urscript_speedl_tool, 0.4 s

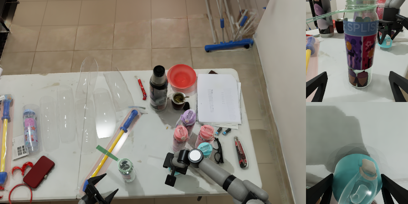R 94 1314 363, -1 100 0, -94 -1 34, 63. L -205 1253 277, 75 6 65, 65 0 -76, 87. Camera 1354, -1 88 48, 100 1 0

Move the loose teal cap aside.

speedl(in_tool([-0.001, -0.001, -0.001, 0.00, 0.00, 0.00]), a=5) # right
rq_move(103) # right
speedl(in_tool([0.000, 0.000, 0.000, 0.00, 0.00, 0.00]), a=5) # left
rq_move(4) # left
